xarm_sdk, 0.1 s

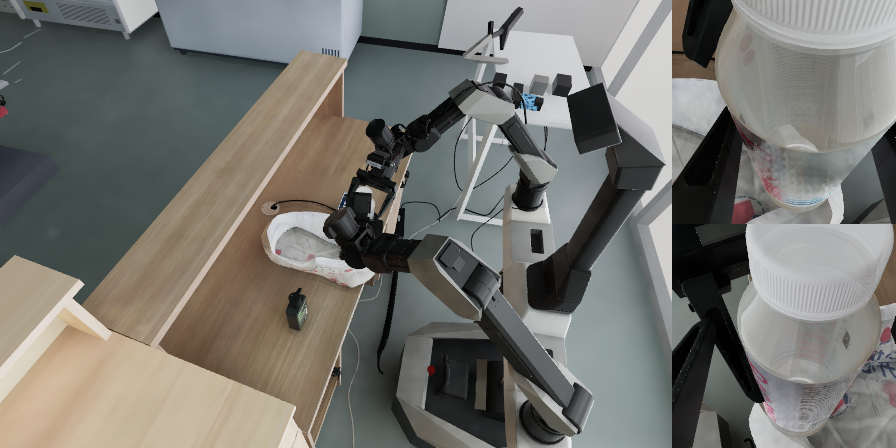R 447 -10 282, 26 90 -35, 96 -27 -1, 82. L 449 -5 252, 14 -92 -36, -99 -15 1, 54. Camera 355 597 982, 16 -60 -78, -97 -25 -1
right.set_servo_cartesian([447.3, -9.7, 282.3, -179.0, -69.8, 73.1])
right.set_gripper_position(665)
left.set_servo_cartesian([448.9, -4.7, 252.2, 179.0, -68.8, -80.4])
left.set_gripper_position(441)

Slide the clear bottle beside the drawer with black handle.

right.set_servo_cartesian([447.9, -2.2, 279.6, -178.7, -69.8, 73.3])
right.set_gripper_position(328)
left.set_servo_cartesian([448.9, -4.5, 251.0, 178.4, -68.7, -79.9])
left.set_gripper_position(116)
